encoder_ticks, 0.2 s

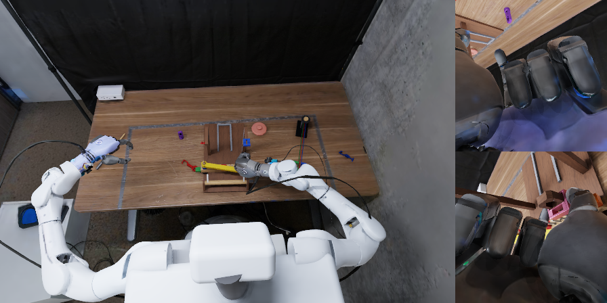R joints -50 -61 -23 -130 -117 40 -11, 490 -93 123, 88 0 -48, 0 -100 0, 30, tips -61 -147 236, -59 -186 237, -27 -148 136, -6 -149 133, 15 -156 127. L joints 77 61 -34 -88 9 -50 -33, 463 397 271, 18 -38 -91, 96 -14 25, 37, tips -56 149 230, -55 195 230, -23 156 128, -5 159 123, 14 165 116. Camera -113 17 1304, 48 -2 -87, -4 -100 0
1483,1359,1784,572,713,2505,1924,30,-61,-147,236,-59,-186,237,-27,-148,136,-6,-149,133,15,-156,127,2923,2741,1659,1045,2152,1474,1678,37,-56,149,230,-55,195,230,-23,156,128,-5,159,123,14,165,116

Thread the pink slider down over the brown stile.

1480,1361,1775,581,701,2495,1917,0,-61,-147,236,-59,-186,237,-27,-148,137,-6,-149,133,15,-156,127,2923,2741,1659,1045,2152,1474,1678,39,-56,149,230,-55,195,230,-23,156,128,-4,159,124,14,165,116
